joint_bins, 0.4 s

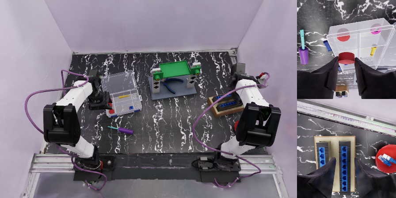R joints -11 89 63 -44 36 57, 304 -442 111, 16 -64 -75, -97 -25 1, 38. L joints -3 89 62 -59 1 -101, 286 249 82, 7 -2 -100, 99 13 7, 30. Camera -186 13 939, 51 2 -86, 1 -100 -2

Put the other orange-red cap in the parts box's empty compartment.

128 128 128 128 128 128 113 129 130 128 129 128 128 52
